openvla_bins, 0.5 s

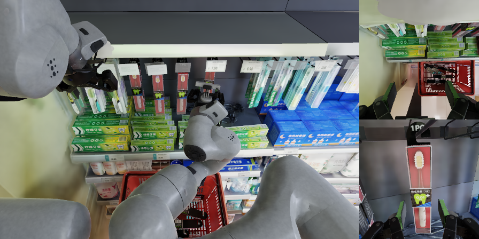R 117 -128 856, 21 -67 71, 98 16 -14, 62. L -241 -70 596, -4 34 94, 100 -3 5, 88. Camera 733, 1 -73 -68

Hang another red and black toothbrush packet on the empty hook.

129 162 90 128 128 128 179 128 128 128 128 128 128 255
